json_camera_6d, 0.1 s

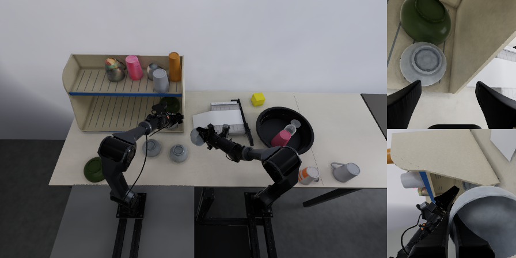R 30 6 970, -71 -49 50, 4 69 72, 6. L -109 -48 1061, 25 -9 96, 94 -24 -26, 80. Camera 1017, 2 -52 -86
{"right": {"position": [0.030, 0.006, 0.970], "rotation": [0.700, -0.536, 0.472, 0.041, 0.689, 0.723], "gripper": 0.006}, "left": {"position": [-0.109, -0.048, 1.061], "rotation": [-0.253, -0.967, -0.028, 0.936, -0.237, -0.261], "gripper": 0.080}}

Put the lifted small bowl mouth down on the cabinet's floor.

{"right": {"position": [0.030, 0.006, 0.969], "rotation": [0.700, -0.536, 0.472, 0.040, 0.690, 0.723], "gripper": 0.000}, "left": {"position": [-0.096, -0.038, 1.058], "rotation": [-0.367, -0.916, 0.161, 0.878, -0.398, -0.265], "gripper": 0.081}}
